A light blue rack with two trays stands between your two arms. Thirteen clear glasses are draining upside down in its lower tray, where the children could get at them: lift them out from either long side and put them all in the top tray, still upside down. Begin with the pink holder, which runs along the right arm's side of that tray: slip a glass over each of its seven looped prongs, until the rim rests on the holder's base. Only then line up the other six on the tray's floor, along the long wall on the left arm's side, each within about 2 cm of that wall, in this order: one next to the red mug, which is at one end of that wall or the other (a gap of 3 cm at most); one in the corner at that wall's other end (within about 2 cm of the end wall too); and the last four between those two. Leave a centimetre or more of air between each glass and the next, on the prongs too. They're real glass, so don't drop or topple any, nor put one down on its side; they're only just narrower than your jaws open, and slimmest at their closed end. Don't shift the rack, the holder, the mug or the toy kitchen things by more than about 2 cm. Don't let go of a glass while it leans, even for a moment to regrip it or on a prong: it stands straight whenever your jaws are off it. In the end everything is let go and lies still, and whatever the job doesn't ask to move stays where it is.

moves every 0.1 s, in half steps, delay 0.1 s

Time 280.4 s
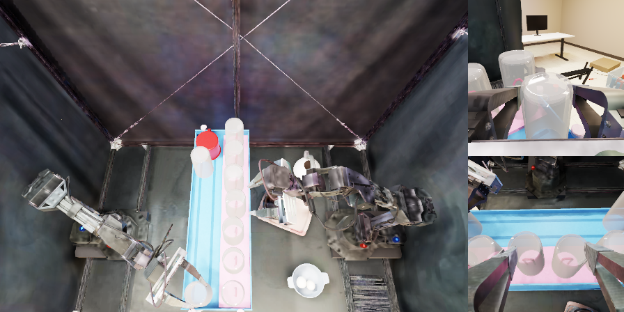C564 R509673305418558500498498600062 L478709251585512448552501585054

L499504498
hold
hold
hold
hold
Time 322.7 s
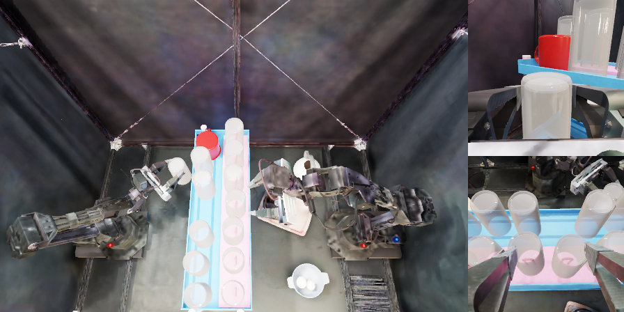C564 R509673305418558500498498600062 L448734356578486560439503579055

L503402395501536504490
L506386390500542503490
L507380391501544502490
L509380393503544500490
L521392403503542500490
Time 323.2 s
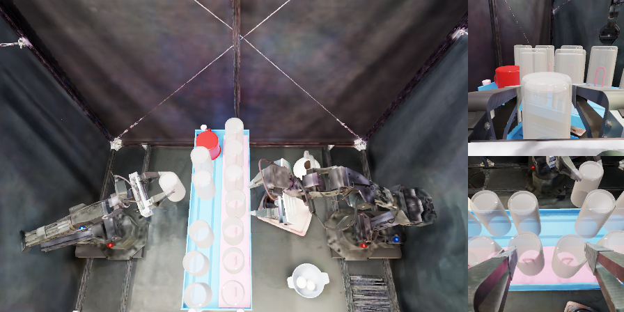C564 R509673305418558500498498600062 L448714335592487537463503593055

L535404410502540499490
L568434431503532500490
L599458445501528502490
L615482462501518502490
L618494473500512500490
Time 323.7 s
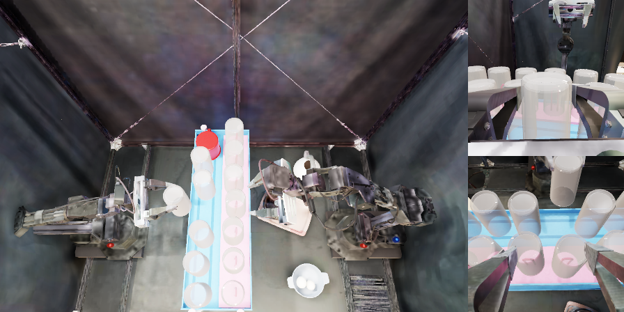C564 R509673305418558500498498600062 L460700318598488512488502599055

L592496482500508497490
L569496488500506497490
L538508494
L521526494
L510534497
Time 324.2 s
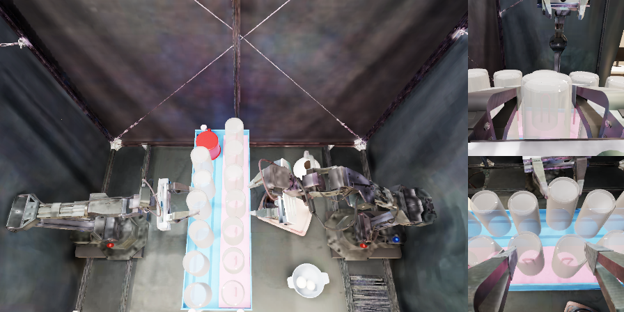C564 R509673305418558500498498600062 L475702316599487507493502600055

L509542498501500502490
L507528500
L507516500
L506508498
L506506498
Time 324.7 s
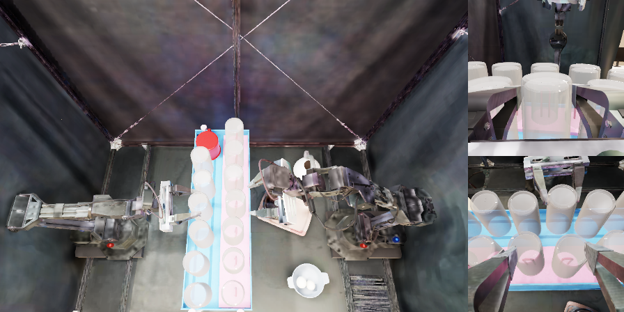C564 R509673305418558500498498600062 L475707316599487508493503600055

L506506498
L508506497
L506506498
L503502498
hold
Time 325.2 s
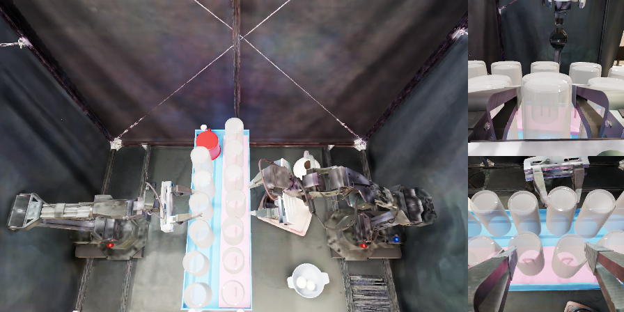C564 R509673305418558500498498600062 L476707315599488508493502600055

hold
hold
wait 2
L493504500
L484510499
L484514499
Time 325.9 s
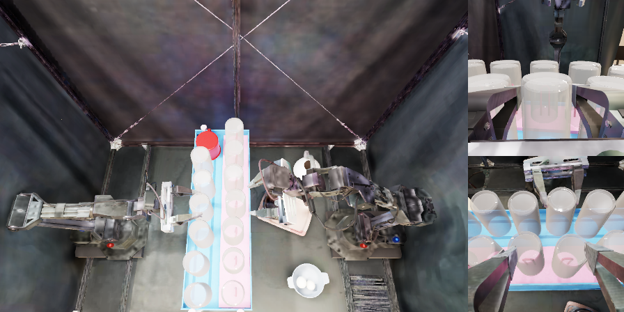C564 R509673305418558500498498600062 L475708315599488507493502600055

L490514500
L496510501
L497506502
L498504501
L498504501
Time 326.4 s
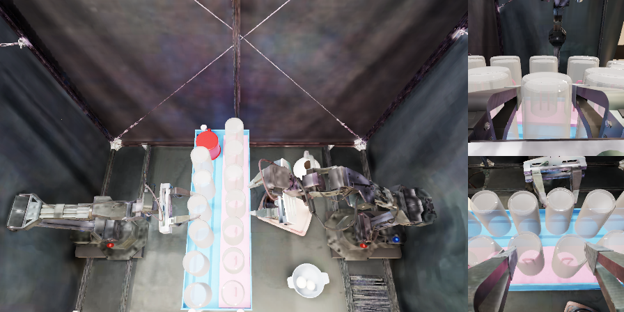C564 R509673305418558500498498600062 L474710315599488507493501600055

L498504501
L500504503
L498504501
L500506503
L500506503
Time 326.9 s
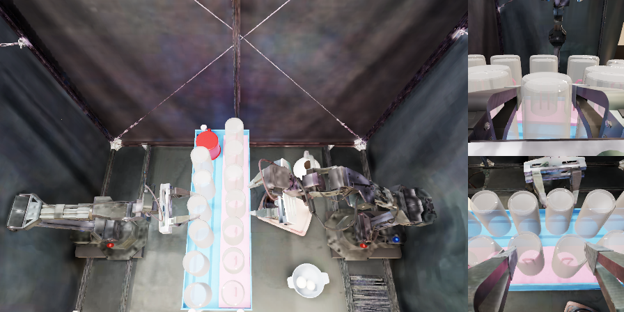C564 R509673305418558500498498600062 L474711315599488507493501600055

hold
hold
hold
hold
hold
hold
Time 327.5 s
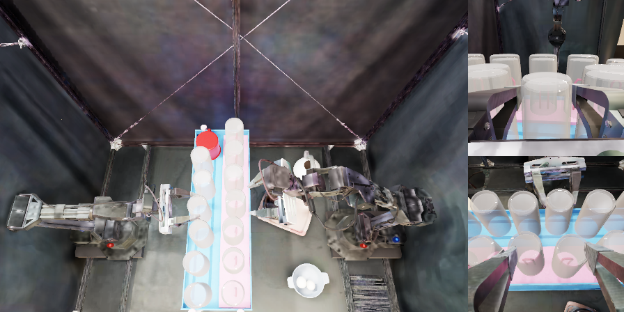C564 R509673305418558500498498600063 L474712315599488507493502600055

hold
hold
hold
L500500500500498500514
L500500500500498500509
L500500497500500500507
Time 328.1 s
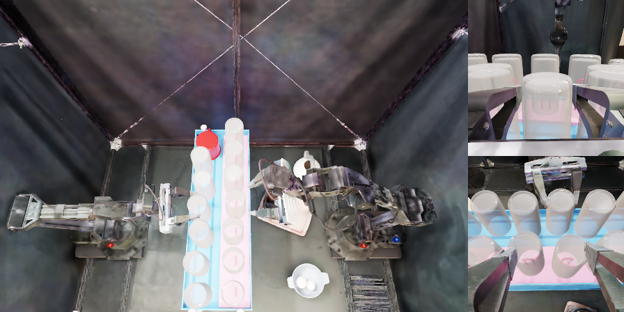C564 R509673305418558500498498600063 L474711316599487509492502600062

L501502494
L501484494
L501466494
L495448496
L487438500
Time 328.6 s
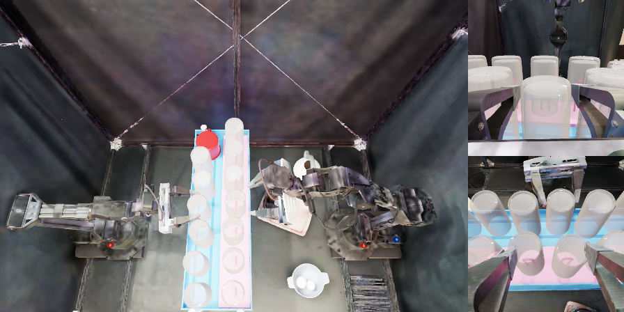C564 R509673305418558500498498600063 L474709315599488508492502600062

L460448498
L435460497
L418470495
L412480494499502498500
L432496497
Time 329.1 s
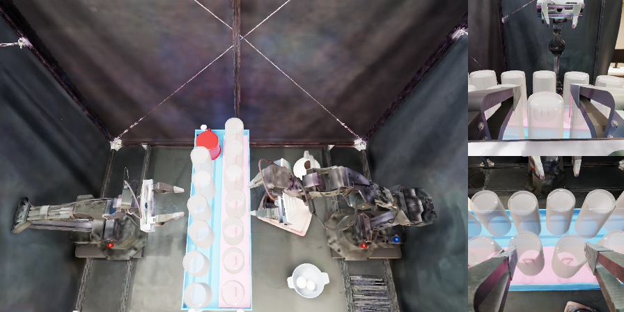C564 R509673305418558500498498600063 L462699314599486507493502600062

L453502501
L477506503
L491508502
L501510502
L502510503
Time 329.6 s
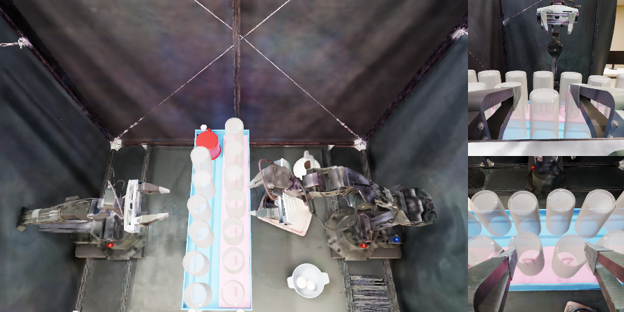C564 R509673305418558500498498600063 L453698313599485506494502600062

L502508503
L502508503
L504508502
L504504502
L503504500
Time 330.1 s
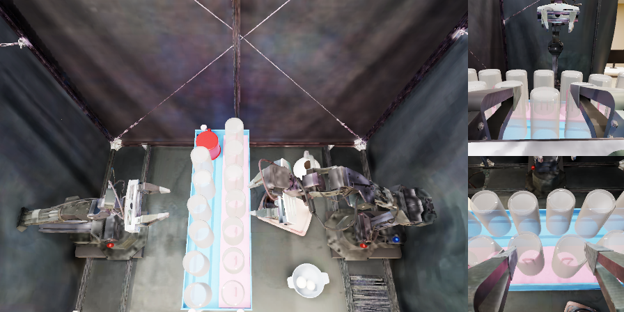C564 R509673305418558500498498600063 L453698314599486507494502600062

hold
hold
hold
hold
hold
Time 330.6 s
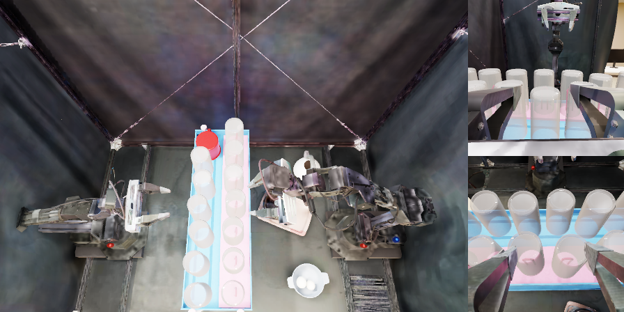C564 R509673305418558500498498600063 L454699314599486507493502600062

hold
hold
hold
hold
hold
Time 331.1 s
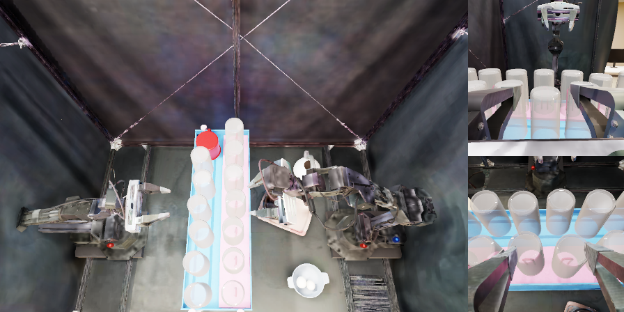C564 R509673305418558500498498600063 L454699314599486507493502600062

hold
hold
hold
hold
hold
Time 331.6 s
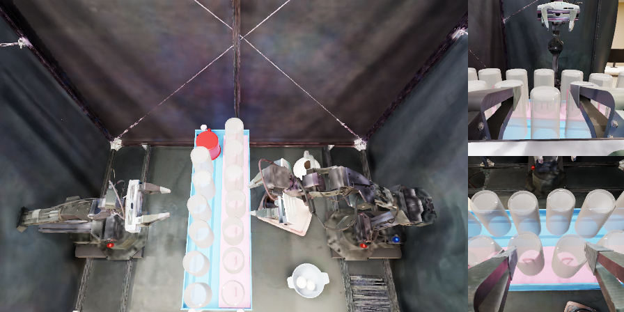C564 R509673305418558500498498600063 L454699314599486507493502600062

done
